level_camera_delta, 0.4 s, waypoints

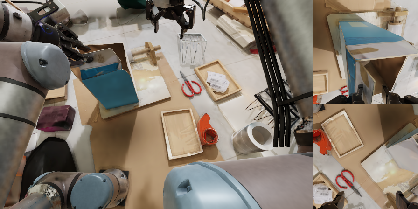R 33 356 434, 0 100 -1, -94 0 35, 87. L -246 368 362, 38 84 40, -27 -31 91, 35. Camera 760, -2 91 42, 100 3 0

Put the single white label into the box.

R500500499500500500501 L500515525483500506499
